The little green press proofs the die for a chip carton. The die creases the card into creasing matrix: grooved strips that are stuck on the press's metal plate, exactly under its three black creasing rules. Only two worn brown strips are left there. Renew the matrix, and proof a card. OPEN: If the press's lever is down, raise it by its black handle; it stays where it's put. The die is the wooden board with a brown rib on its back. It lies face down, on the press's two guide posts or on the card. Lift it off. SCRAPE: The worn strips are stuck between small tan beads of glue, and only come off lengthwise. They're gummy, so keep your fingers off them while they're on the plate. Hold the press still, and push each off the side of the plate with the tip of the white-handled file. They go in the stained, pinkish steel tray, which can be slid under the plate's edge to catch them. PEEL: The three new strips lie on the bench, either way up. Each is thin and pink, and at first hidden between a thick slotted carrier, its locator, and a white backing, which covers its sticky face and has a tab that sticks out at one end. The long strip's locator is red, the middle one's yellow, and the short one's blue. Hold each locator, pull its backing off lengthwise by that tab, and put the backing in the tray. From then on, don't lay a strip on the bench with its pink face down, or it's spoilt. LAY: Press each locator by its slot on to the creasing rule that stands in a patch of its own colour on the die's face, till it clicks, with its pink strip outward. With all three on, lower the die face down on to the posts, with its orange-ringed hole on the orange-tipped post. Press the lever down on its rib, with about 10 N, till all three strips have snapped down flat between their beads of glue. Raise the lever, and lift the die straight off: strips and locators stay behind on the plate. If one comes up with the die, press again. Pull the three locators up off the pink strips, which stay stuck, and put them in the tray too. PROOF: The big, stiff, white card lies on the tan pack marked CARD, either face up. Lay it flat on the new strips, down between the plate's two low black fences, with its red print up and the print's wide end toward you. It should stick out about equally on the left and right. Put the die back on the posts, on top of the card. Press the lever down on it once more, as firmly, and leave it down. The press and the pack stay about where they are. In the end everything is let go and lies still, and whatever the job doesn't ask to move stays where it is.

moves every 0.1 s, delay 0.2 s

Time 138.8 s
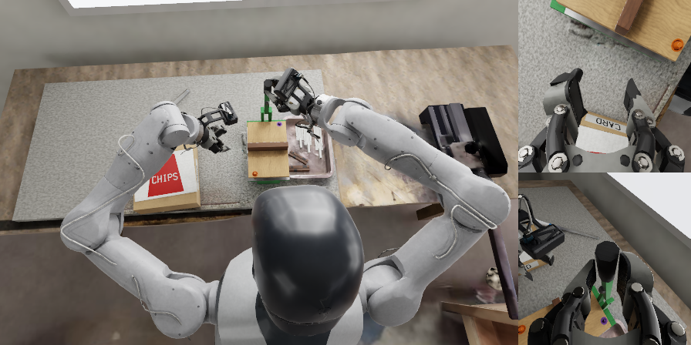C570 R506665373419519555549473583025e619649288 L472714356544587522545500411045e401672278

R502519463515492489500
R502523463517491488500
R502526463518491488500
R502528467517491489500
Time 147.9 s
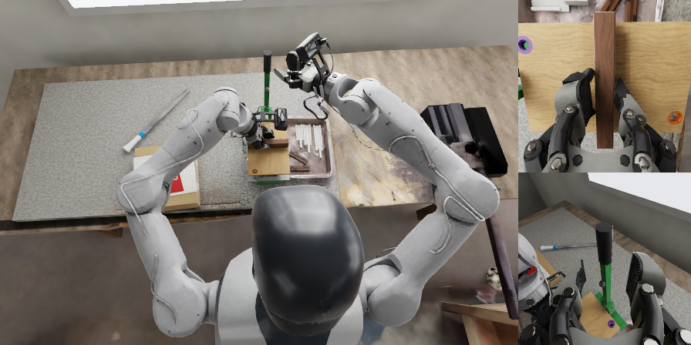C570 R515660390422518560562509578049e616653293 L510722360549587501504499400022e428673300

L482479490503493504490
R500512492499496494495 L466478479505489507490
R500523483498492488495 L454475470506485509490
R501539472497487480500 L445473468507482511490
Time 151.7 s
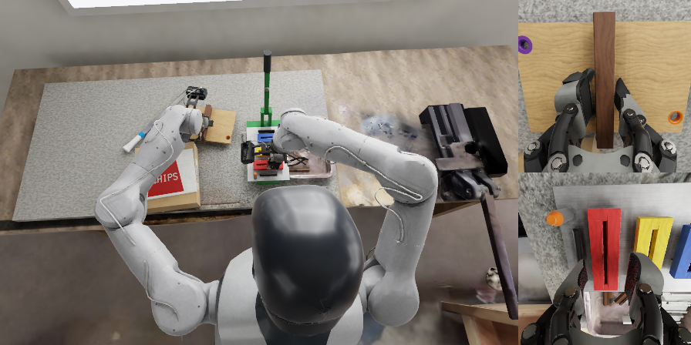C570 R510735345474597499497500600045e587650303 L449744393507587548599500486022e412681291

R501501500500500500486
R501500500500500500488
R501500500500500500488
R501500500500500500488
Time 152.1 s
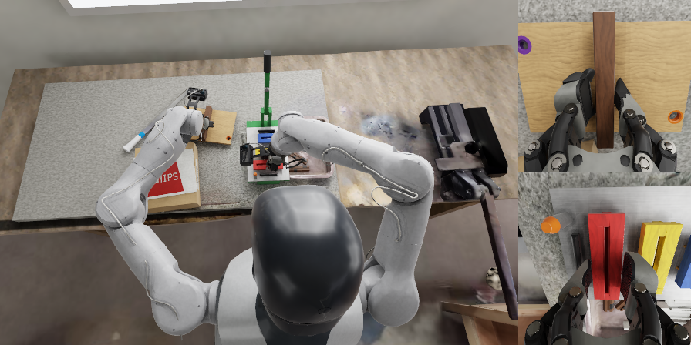C570 R509737345475597499496500600034e586651304 L449745393507587548599500486022e412681291

R501496500 L500499501501500500524
R501492500 L500499500501500500524
R501483500 L500500499500500500518
R500477502
R504480505502501501490 L498490494
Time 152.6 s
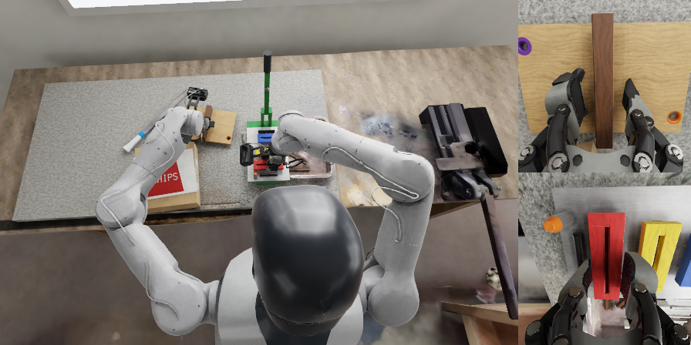C570 R509736344475597498496501600034e586650303 L449745393507587549599500485043e412681290

R508485507502502502490 L497480488
R520492511503505503490 L491474481502506503536
R529497515504507505490 L486475474503511507536
R544500522505510507490 L474477463504520512523
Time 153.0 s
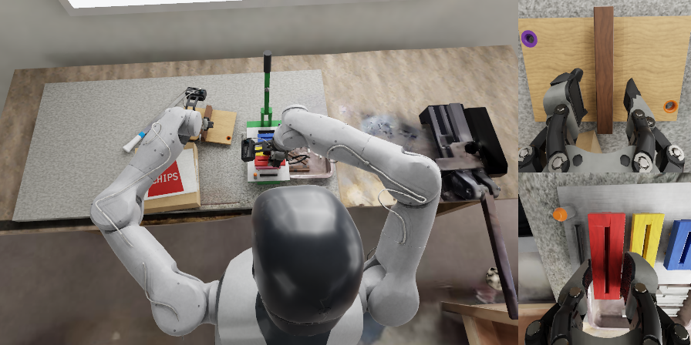C570 R511729346473596501498499600034e590648301 L448740390507587549599501483051e409679287

R554501527506513509490 L468477455506528515506
R552501524505513509490 L461477450507529517500
R545501519504511507490 L462476448507530517500e468505438
R535506503499509501490 L462475448507530517500e474509435
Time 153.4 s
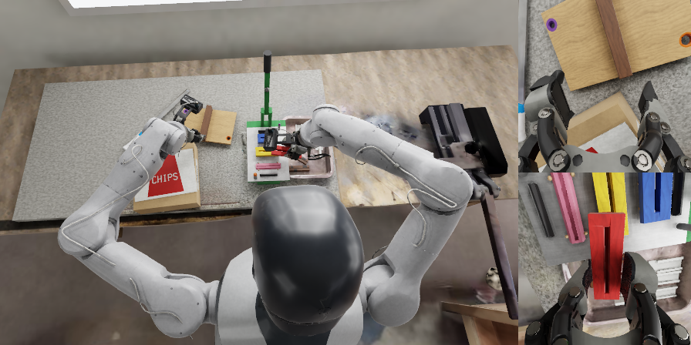C570 R528730355465593512513492599034e605649297 L438731374509584553585521452081e397675271

R530511489494510495490e515504493 L461476449508529517500
R520515480491507492490 L462476450508530517500
R511516477490505492490 L462475450508530516500
R506524484494503494490 L463477452510528516500
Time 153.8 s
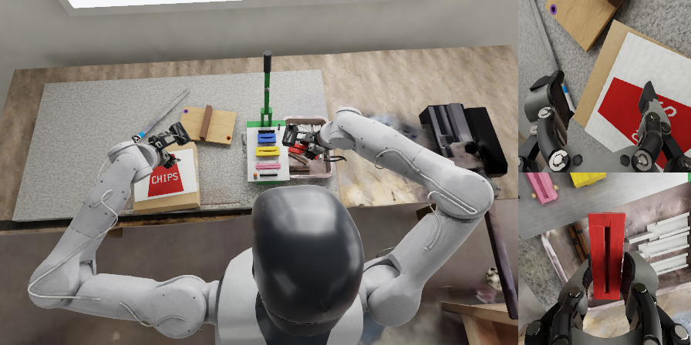C570 R541733357467593515526493596034e615652293 L425723355513582555551543425081e387677248

R502517493498500497490 L477486473505516509500
R502521495498500498490 L473490463502523514500e514447456
R500520498 L467494457503536519500e518443456
R501520497 L460497450502545523500e522439461
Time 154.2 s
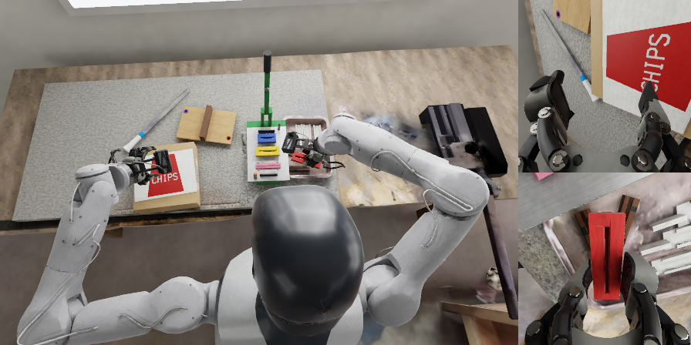C570 R544740351475596509530499595034e613653295 L414714339519577560513559420081e387677225

R500510498 L462511450500554524500e517448480
R500504498 L461524448497563526500e511460498
L465546454492569526500e498485526
L467566461487572525500e488518549
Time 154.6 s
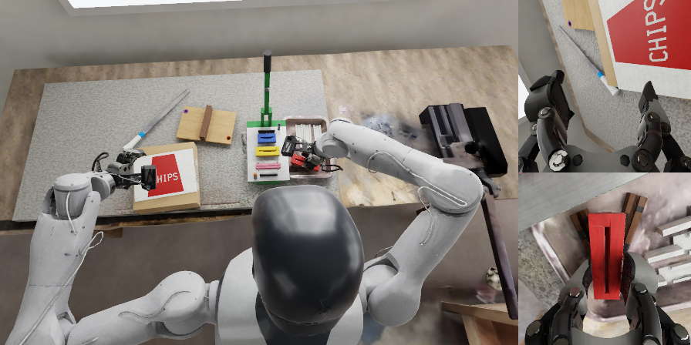C570 R544746350476597508530500595034e613654296 L406710336527572564482569430081e389668218

L472579474484565520500e483564568
L475582488483554514500e489582577
L484563501487537508500e497557566
L496538511492522504500e503521550
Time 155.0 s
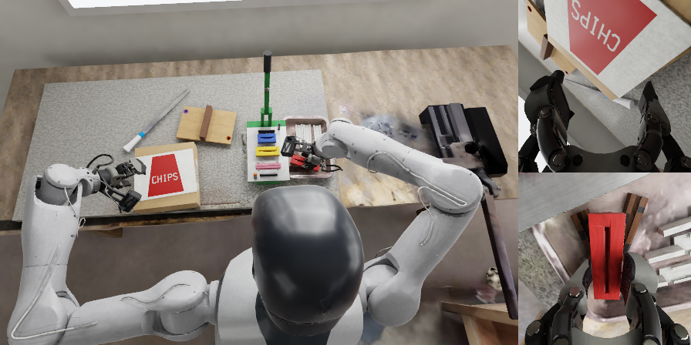C570 R544746350476597508530500595034e613654296 L399725330544583535429556458081e387672229

L499510511498509502500e503500525
L498499506
L499498501
hold
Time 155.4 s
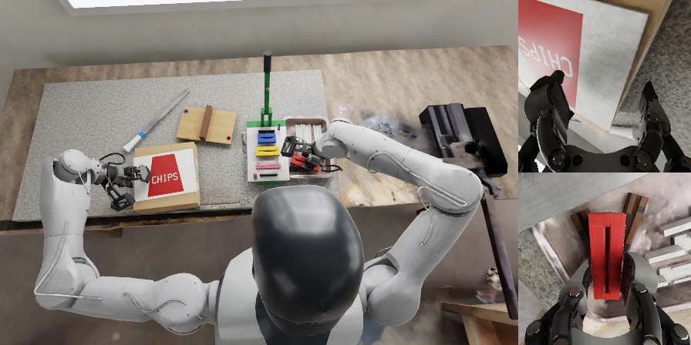C570 R544746350476597508530500595034e613654296 L397738332547587514417549474081e386684246

hold
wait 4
R500500500500500500515 L500506501
R501500500500500500515 L500512501
R501500500500500500511 L500514499
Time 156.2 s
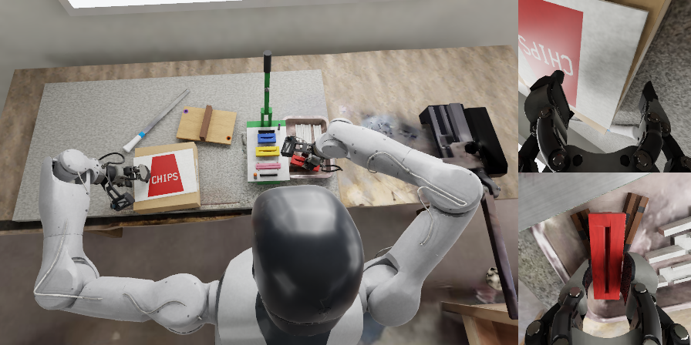C570 R544746350476597508530500595035e613654296 L397738332546587515417549474081e386683246

L500512499
R503489499 L496507499
R505479499 L492505498
R501471502501499501500 L486504497
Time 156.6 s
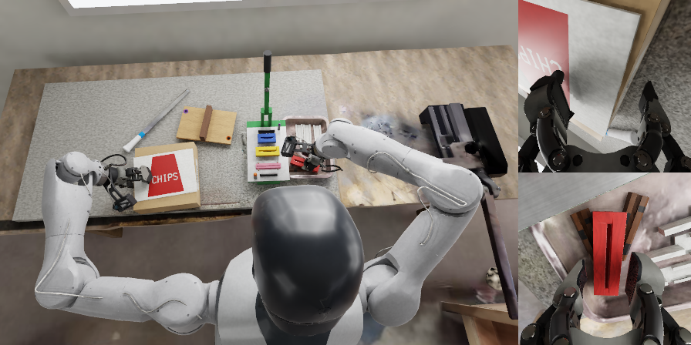C570 R545746350476597507530500595047e613654296 L397742332547587516417549475082e387684246

R496469503501498501500 L483504496
R481471507501494501500 L482504497
R467474511501491500500 L482504497
R451479514501487500500 L482504496
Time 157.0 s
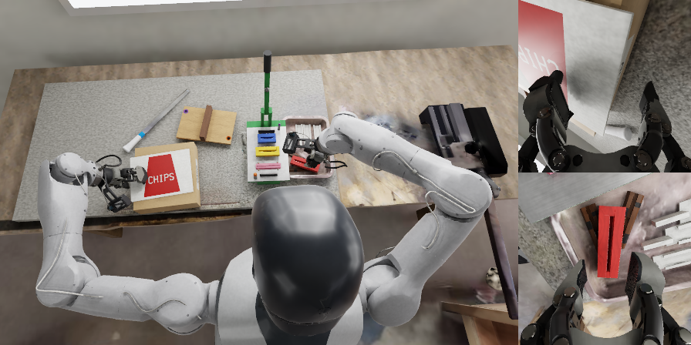C570 R544736349475597506527501596047e612651294 L392742332547587516417550475083e387684247

R442482516500484500500 L482504495
R444490515500485500500 L484503496
R449497514501487500500 L486503496
R465501509500491500500 L491497497
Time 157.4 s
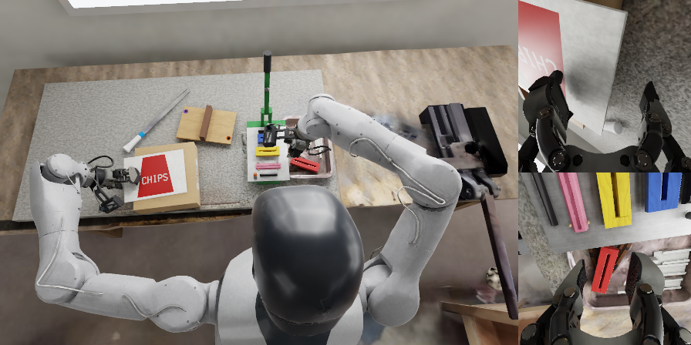C570 R525727355474597502508500600047e597650301 L386742331547587516417550475083e387682248

R477501505500494500500 L495491497
R490500503e493510506 L499485497502497498500
R496500501e500508504 L500481496504493495500
L500470487509484488500
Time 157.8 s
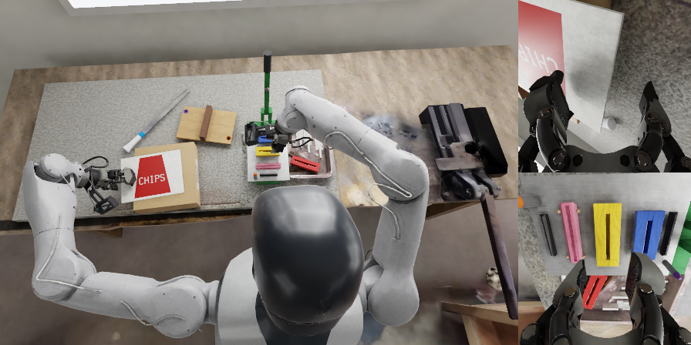C570 R513727358475597499496500600047e585653305 L383740330547587516417550474082e387679247

R501499502 L501456482515477483500
R501498501 L498460476517474481460
L500469475519474480460
L499494471519474480464
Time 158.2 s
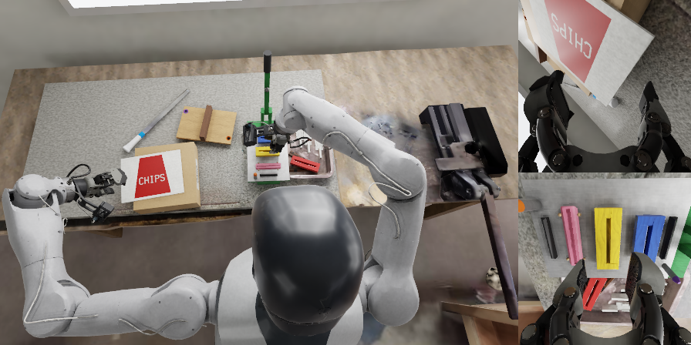C570 R512727358475597499495500600047e584655306 L383726325555572542437569463075e387682228

L498513468519474480483
Re503506502 L499529469516478481493e533519443
Re503506503 L499534473515481484500e530515459
L499530479508487489500
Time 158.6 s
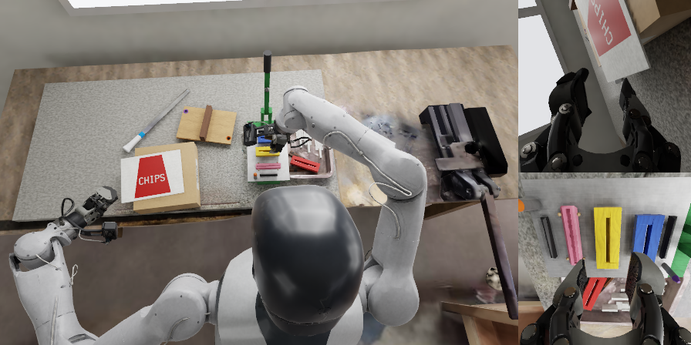C570 R512727358475597499495500600047e585655306 L382724314548538579474592471033e396693200

L501520486505492492500
L501506496503497497500
L500503498
hold
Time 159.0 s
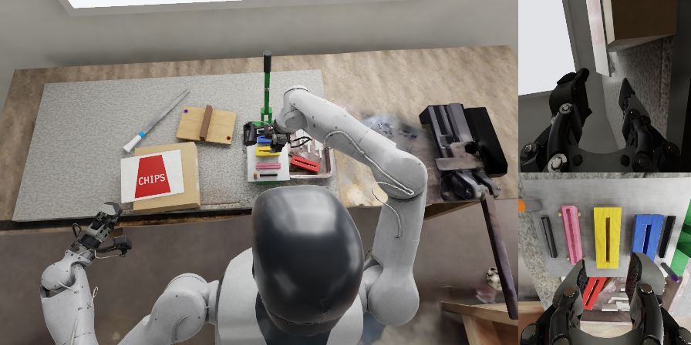C570 R512727358474597499495500600047e586656307 L382734306538521590492598481033e404698189

hold
R496513501 L503501507
R492525501500501499500 L506503514
R492529498 L509504518
R493524498 L510505518
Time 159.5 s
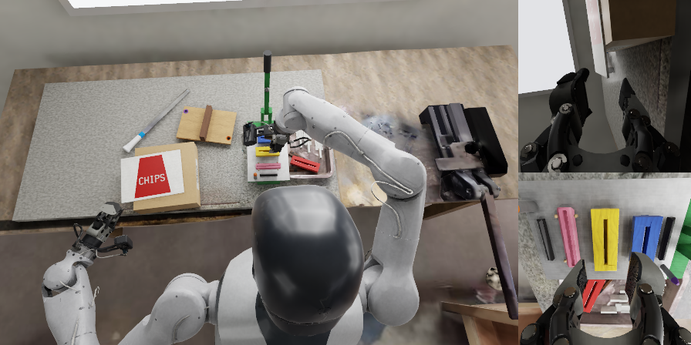C570 R512728359474597500496499600047e585657307 L382734307537521590492598481033e404699189

R496513498499499499475 L508504515
R498505498499499500474 L507503512
R499500500500500500484 L504502506500500500467
R499500500500500500489 L502501501500500500467
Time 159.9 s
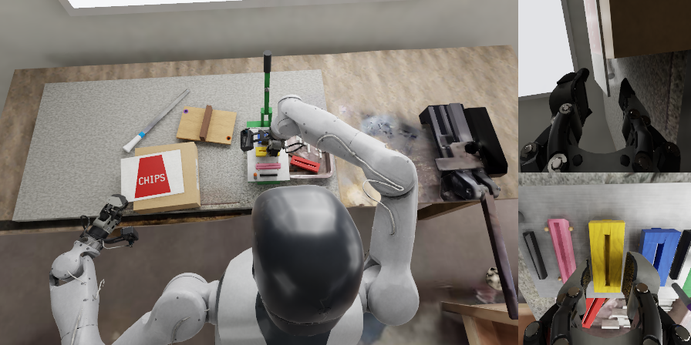C570 R509737358476597499496500600036e583661309 L385736314537521590492598481033e402699193

R499500500500500500489 L500501500500500500481e498495500
R499500500500500500489 Le498495501
L500502499
L499502499
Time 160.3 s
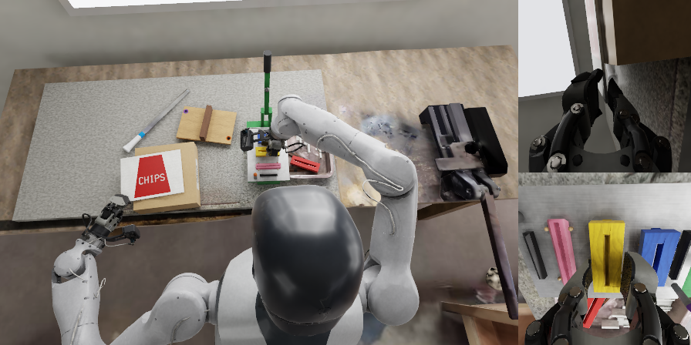C570 R509737358476597499496500600034e583661309 L386736316538520591492598482005e401699193

L499502499
L499502499
L499502499
L499502499
L500502499
hold
R499496500 L500494500505500498496
R499492500 L500486500511500495496
R499483500 L500484500512500494496
R499476501 L500485501511500495497
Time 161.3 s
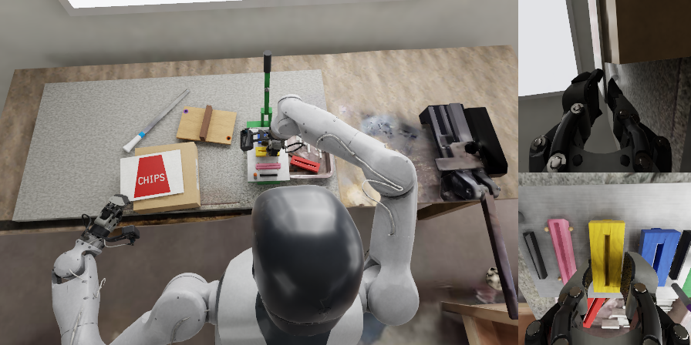C570 R509737358476597498496501600034e582661309 L386734315538515591494599487004e401699194

R503480499 L500491501507499497498
R507486496500501500490 L500497501
R517494490499503500490 L501498500
R525500486499504500490 L501497501
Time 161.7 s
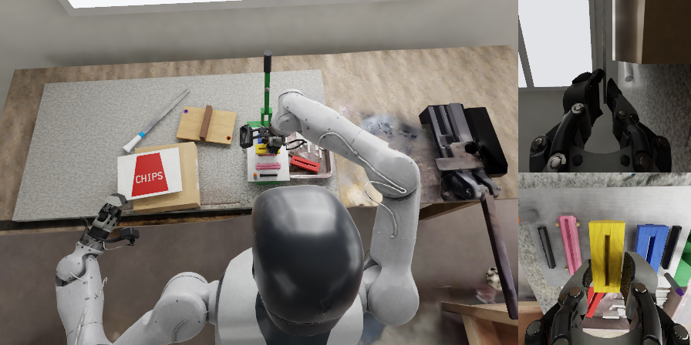C570 R510730357476597498496501600034e584658307 L386730315538502592499600498003e402703194

R542503481500503500490 L500497501
R555504477 L500498501
R554501482500500501490 L500498501
R547499488501498501490e547507481 L500497501
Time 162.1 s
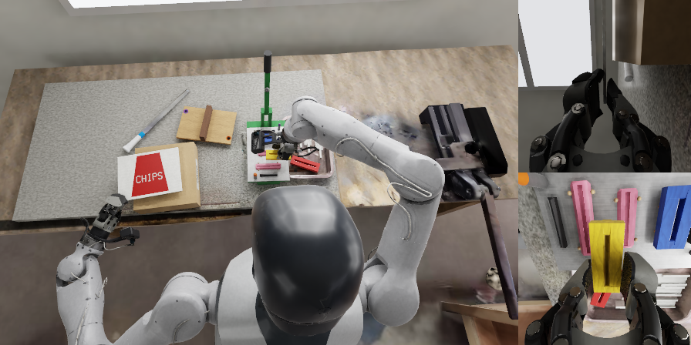C570 R522731351476597498500502600034e596655304 L386730315538502592500600498003e403703193

R535501493501497501490e535509486 L501497501
R525504494501498502490 L501497501
R514515496 L500498501
R507523497 L500498501
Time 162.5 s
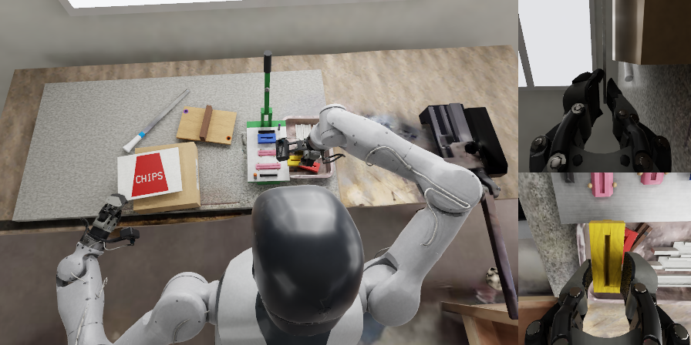C570 R539732346475597499497500600034e612657298 L386730315538502592500600498003e403703194

R503523497 L500498501
R502518498 L501498501
R501509499 L501498501
R501503498 L500498501
